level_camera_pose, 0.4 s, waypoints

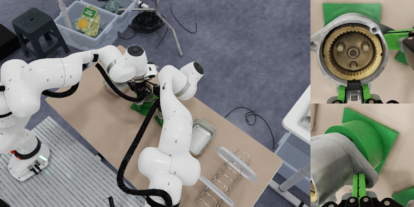R -2 1211 841, -58 81 10, 79 59 -15, 0. L -80 1177 823, 0 100 0, 86 0 -51, 20. Camera 1303, 0 83 55, 100 0 0
R500803460442581510579559485000 L480794456500600500586500449020

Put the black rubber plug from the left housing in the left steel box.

R500804460442581510580559485000 L480783456500600500586500449000
